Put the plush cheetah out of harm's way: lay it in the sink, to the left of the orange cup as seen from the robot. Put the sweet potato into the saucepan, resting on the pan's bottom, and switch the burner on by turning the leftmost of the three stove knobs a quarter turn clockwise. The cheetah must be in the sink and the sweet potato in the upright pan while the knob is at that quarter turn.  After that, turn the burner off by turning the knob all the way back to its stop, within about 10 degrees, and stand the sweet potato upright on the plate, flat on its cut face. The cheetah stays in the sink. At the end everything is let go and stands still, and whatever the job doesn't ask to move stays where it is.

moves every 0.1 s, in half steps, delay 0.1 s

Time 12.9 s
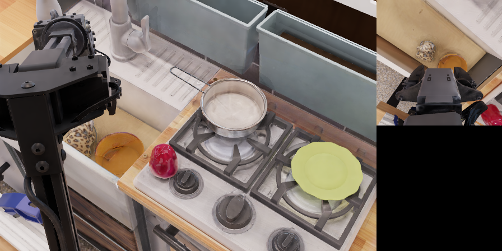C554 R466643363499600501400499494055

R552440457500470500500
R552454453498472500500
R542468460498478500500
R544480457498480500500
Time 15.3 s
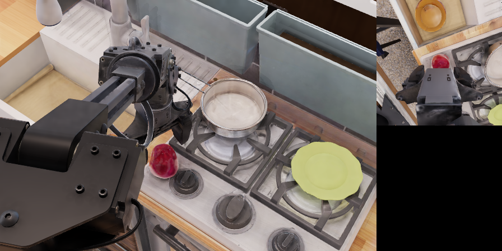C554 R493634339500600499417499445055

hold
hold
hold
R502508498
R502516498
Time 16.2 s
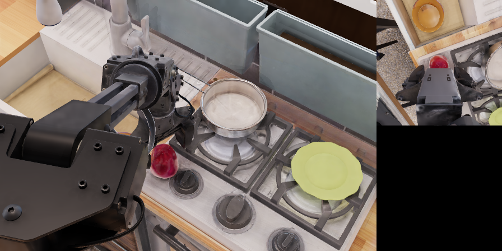C554 R493637339500600502417501444055

R500522496
R500522496
R500522498
R498520498
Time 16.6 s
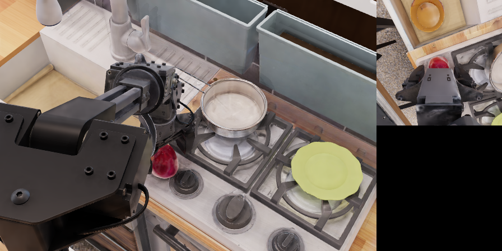C554 R494640339500600502417501444055

R498520498
R500516498
R500512496
R498508498
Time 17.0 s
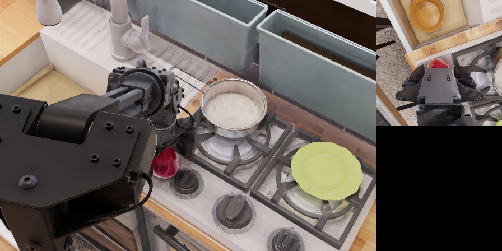C554 R494643339500600502417501444055

R498506498496498502494
R500506498496498502494
R500504498498500500488
R500504496498500500488
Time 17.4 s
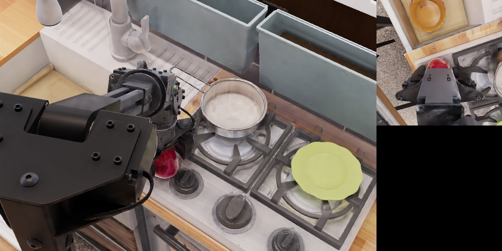C554 R494643339500600501418501443048

R498502498498502500488
R500502498498500500488
R500502498498500500488
R500502498498500500488
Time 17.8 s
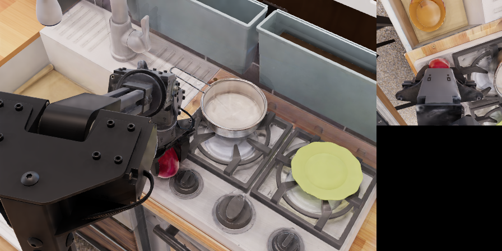C554 R494643339500600501418501443037

R498502500500500500488
R500502500500500500494
R500502500498500500494
R498502500500500500494
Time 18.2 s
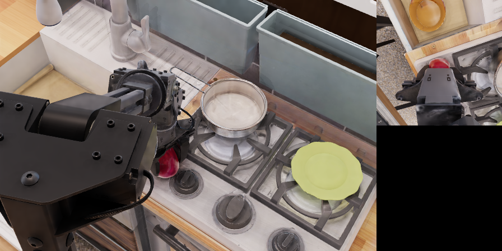C554 R494643339500600501418501443036

R500500500500500500504
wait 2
R500486500
R500470500500504500500
R502442502500518500500
R503422506502532500500
R525414528508536497500
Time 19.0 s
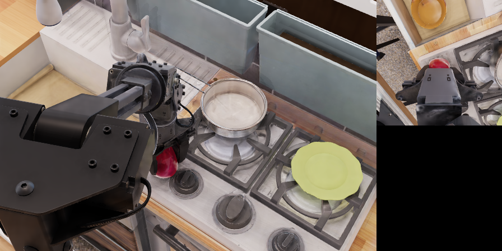C554 R494639338499600497413498450037

R544422540506534497500
R559452544504532500500
R563480544504528500500
R560500538500526500500
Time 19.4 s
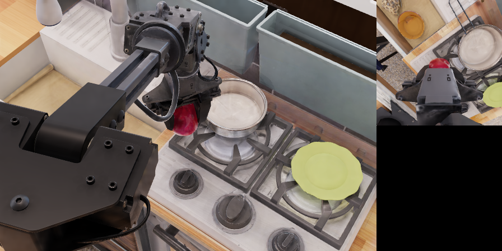C554 R502626346500600501404500470037

R554500537500526500500
R545498532500522500500
R537498524500518500500
R530496519500516500500
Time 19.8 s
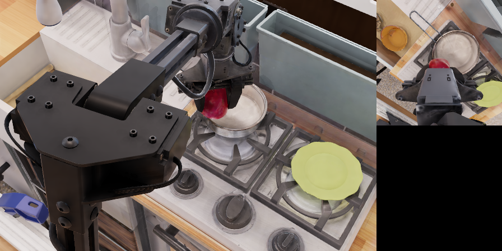C554 R512627353500600501401500486037

R521494514500512500500
R517498510500512500500
R515500509500514500500
R513500507500514500500
